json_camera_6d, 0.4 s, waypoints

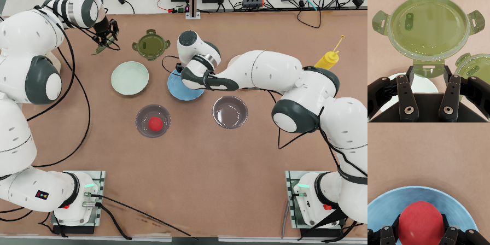R 36 -243 1149, 7 18 98, 97 23 -11, 62. L -360 -401 1102, 8 30 95, 64 -75 19, 53. Camera 1041, -3 -32 -95
{"right": {"position": [0.036, -0.243, 1.149], "rotation": [0.248, -0.955, 0.162, 0.967, 0.233, -0.108], "gripper": 0.062}, "left": {"position": [-0.360, -0.401, 1.102], "rotation": [-0.766, -0.592, 0.250, 0.638, -0.747, 0.187], "gripper": 0.053}}

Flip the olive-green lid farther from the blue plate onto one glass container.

{"right": {"position": [0.036, -0.262, 1.086], "rotation": [0.248, -0.955, 0.163, 0.967, 0.232, -0.110], "gripper": 0.062}, "left": {"position": [-0.368, -0.415, 1.052], "rotation": [-0.766, -0.602, 0.225, 0.642, -0.734, 0.223], "gripper": 0.013}}
